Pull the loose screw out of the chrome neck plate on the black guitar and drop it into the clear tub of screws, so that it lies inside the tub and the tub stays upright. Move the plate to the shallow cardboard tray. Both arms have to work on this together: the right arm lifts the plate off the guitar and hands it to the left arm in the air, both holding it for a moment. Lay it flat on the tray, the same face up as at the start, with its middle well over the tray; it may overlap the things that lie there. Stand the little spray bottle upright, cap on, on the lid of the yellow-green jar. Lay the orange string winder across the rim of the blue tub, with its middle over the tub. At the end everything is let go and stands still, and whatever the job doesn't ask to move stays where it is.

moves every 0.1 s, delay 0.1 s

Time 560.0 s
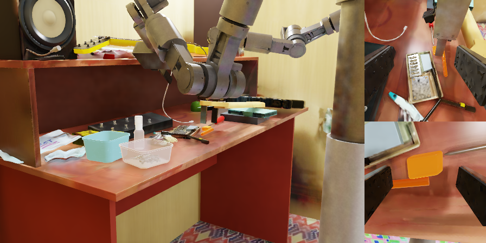C511 R525566576493599491560511579066e608495590 L499524552537561570588500453064e508514442

R500508497
R500508498
R500508499
R499508500
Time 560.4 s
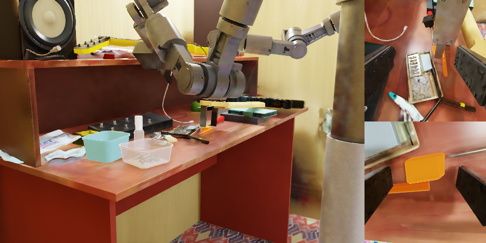C511 R525569576492599491560512579066e608495588 L499524552537561570588500453064e508514442

R499506500
R500504500
R500503500
R500503500
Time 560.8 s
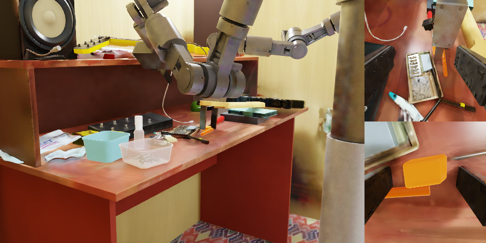C511 R525571576492599491560512579066e608496588 L499524552537561570588500453064e508514442

R500504500
R500504500
R500503500
R500500500
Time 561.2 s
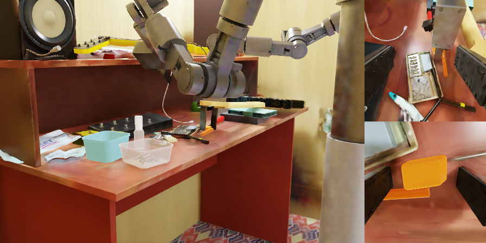C511 R525572576493599491560512579066e608496588 L499524552537561570588500453064e508514442

R500500500
R501500500
hold
R501499500
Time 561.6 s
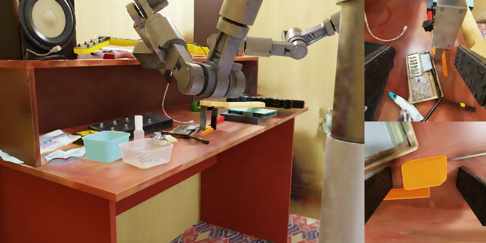C511 R525572576492599491559512580066e608496588 L499524552537561570588500453064e508514442

R501498500
hold
R500500500500500499460
R500500500500500500460
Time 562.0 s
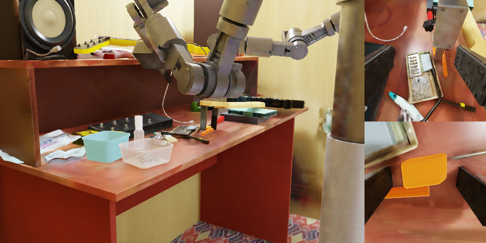C511 R525572576493599491559511580047e609496588 L499524552537561570588500453064e508514442

R499499499500500500460
R500501500500500500460
R501501500500500500460
R501500500500501500460
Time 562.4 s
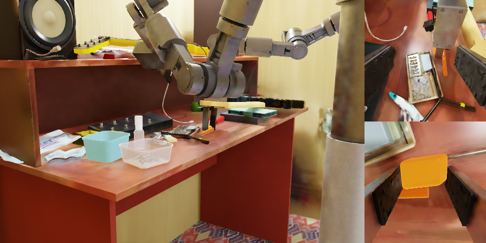C511 R525572576493599491560512579043e608495588 L499524552537561570588500453064e508514442

R497484504
R494468508
R495453506499503501490
R499445501498507503490
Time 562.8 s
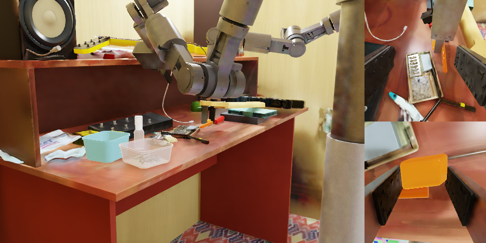C511 R524561577493599490561512578043e607493590 L499524552537561570588500453064e508514442

R502443500498508504490
R503444500497508503490
R502453499498507503490
R501463499499505503490e497495499
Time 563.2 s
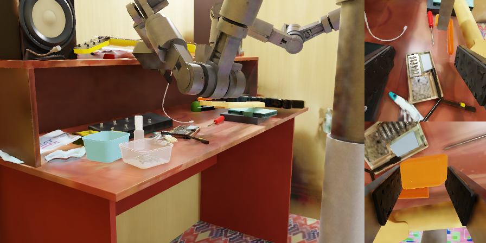C511 R525536577486598488569519570043e606490594 L499524552537561570588500453064e508514442

R501481500e498498496
R500495500
hold
hold
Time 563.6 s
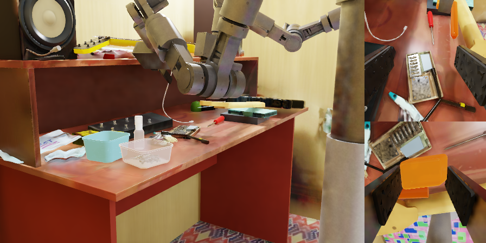C511 R525532577484598488570520568043e606489594 L499524552537561570588500453064e509514443

hold
L518503508501505499500e504500506
L550507521503514497500e512501516
L557506523504515496500e515502518
L529501511503507497500e509501509
L506500502
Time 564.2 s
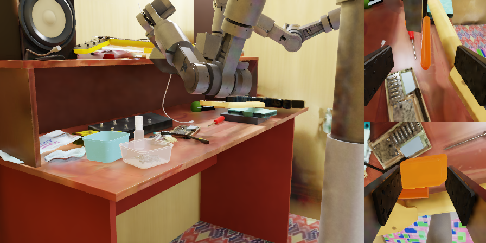C511 R525533577484598488570520568043e606489594 L516526559551556565579499439064e512515447

hold
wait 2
L504504506e502499505
L511513516498500501500e507499512
L511515517e507498513
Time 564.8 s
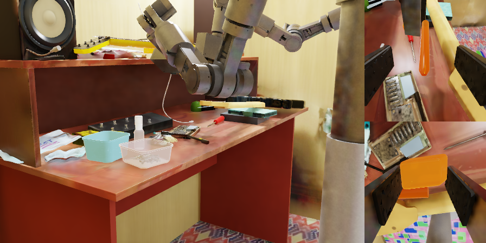C511 R525533577484598488570520568043e606490594 L517528561550557565579499439064e513515448

L506507510e504499507
L501502503
hold
hold
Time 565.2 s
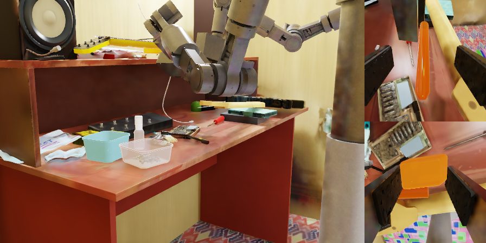C511 R525533577484598488570520568043e606490594 L520530564551557564579499439064e515515451

hold
L500500500500501500460
L500500500500501500460
L500500499500500500460
L500499500500500500472
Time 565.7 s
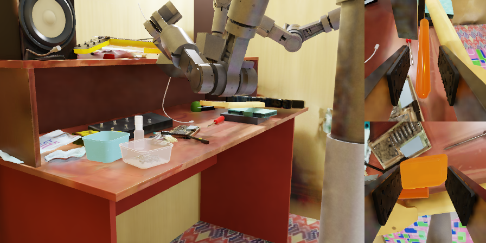C511 R525533577484598488570520569043e606490594 L520531564551558564579499439012e515515451

L500500500500500500489
L500500500500500500490
L500500500500500500490
L500500500500500500490
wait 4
R500500500500501500514
R500500500500500500514
R500500500500500500510
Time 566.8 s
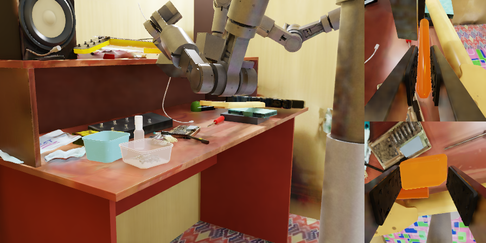C511 R525533577484598488571519568057e606489594 L520531564551558564579499439011e515515451

hold
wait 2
R503484502
R505468504
R504464505
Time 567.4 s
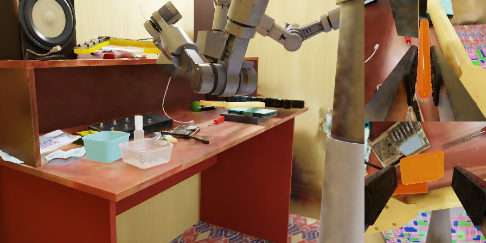C511 R527525577485598488571519568056e604487595 L520531564551558564579498438011e515515451

R504467505
R502481503
R501494501
hold
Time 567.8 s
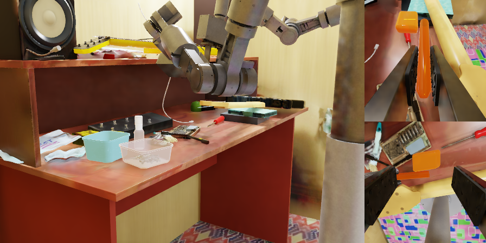C511 R527517578484598488570520568056e603483596 L520531564551558564579498438011e515515451

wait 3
L493501495500499500490e499501497
L474502481499496501490e499504489
L452504463499492502490e499507479
L436507445499489503490e499510469
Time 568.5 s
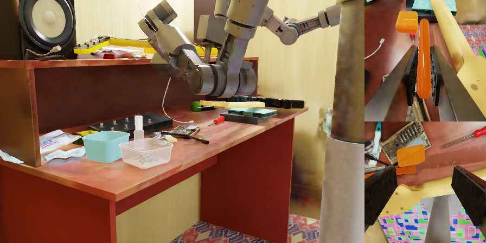C511 R527518578484598488570520568056e603483596 L505531553544559568584500445011e515517444

L428509429498487504490e499511463
L428508419497486505490e500510461
L435507415496486506490e502509462
L447505420495487506490e503507467
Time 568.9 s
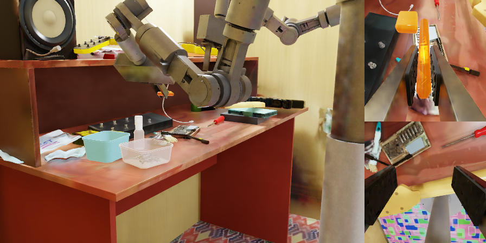C511 R527518578484598488570520568056e603483596 L476534520526565572593504463011e514520431

L462503435496490505490e502505474
L479502460497494503490e502503484
L492501484499497501490e501501493
L498500497
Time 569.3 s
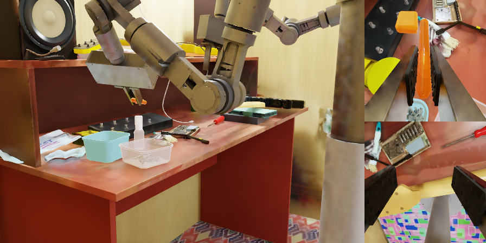C511 R527518578484598488570520568056e603483596 L468535505517569571595507471011e515521424

hold
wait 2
L497499501501498500490e504501503
L489498503506493500490e515505512
L481498503511486500490e531509522
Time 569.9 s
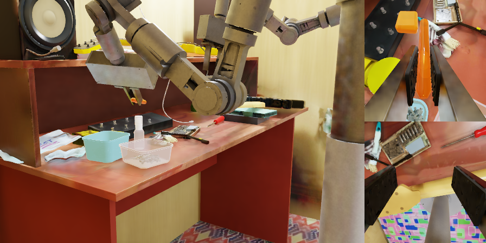C511 R527518578484598488570520568056e603483596 L465534506511564576597509478011e521523428

L477503497513480498490e543510530
L478512488513477497490e550507535
L483523480511476496490e552504537
L492530476507477494490e548500534
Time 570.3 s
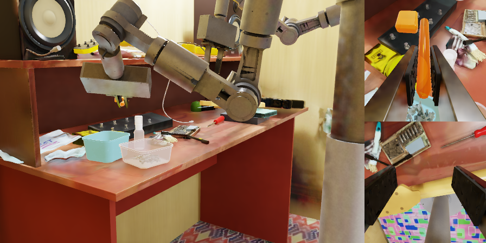C511 R527518578484598488570520568056e603483596 L456539501489551585599507508011e536525438

L500530477504482494490e539497527
L503520485502489496490e524497517
L502508495501496498490e510499507
hold
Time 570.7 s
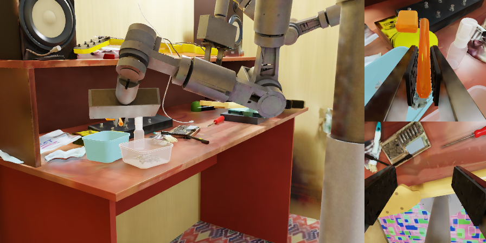C511 R527518578484598488570520568056e603483596 L456548494477549584597500526011e548525446

hold
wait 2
L501502494
L501505489
L502506488
